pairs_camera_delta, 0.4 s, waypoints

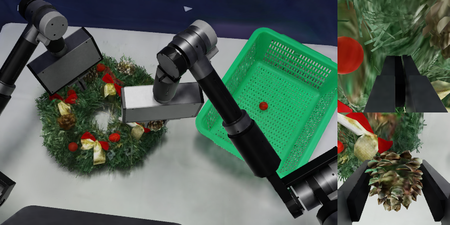R -30 23 892, -12 34 93, 98 -8 16, 33. L -215 -58 1014, 16 49 86, 77 -60 20, 0. Camera 974, 0 -38 -92

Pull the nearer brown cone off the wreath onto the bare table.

R: position x=+1 y=+18 z=-29 rotation rx=-0.8 ry=+3.7 rz=+10.2 grip=-33 | L: position x=-1 y=+2 z=+1 rotation rx=-0.3 ry=-0.2 rz=+0.2
